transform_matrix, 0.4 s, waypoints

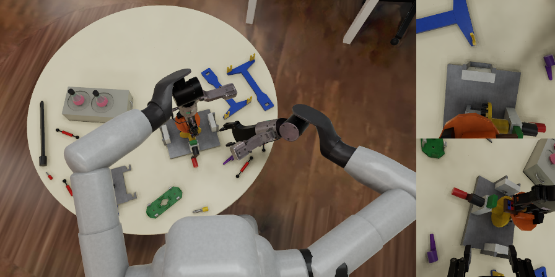R 416 -92 166, 20 70 -68, 79 30 54, 51. L 482 26 143, 1 0 -100, -95 -30 -1, 19. Camera 63 -4 1176, 33 -2 -94, -11 -99 -2
right matrix: -0.586 0.785 0.201 0.416 0.645 0.301 0.702 -0.092 0.491 0.541 -0.683 0.166; gripper: 0.051
left matrix: 0.298 -0.955 0.008 0.482 -0.955 -0.298 -0.001 0.026 0.003 -0.007 -1.000 0.143; gripper: 0.019

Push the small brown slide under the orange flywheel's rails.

right matrix: -0.586 0.785 0.201 0.416 0.645 0.301 0.703 -0.092 0.491 0.541 -0.683 0.166
left matrix: 0.297 -0.955 0.008 0.488 -0.955 -0.297 0.001 0.029 0.002 -0.008 -1.000 0.144; gripper: 0.016
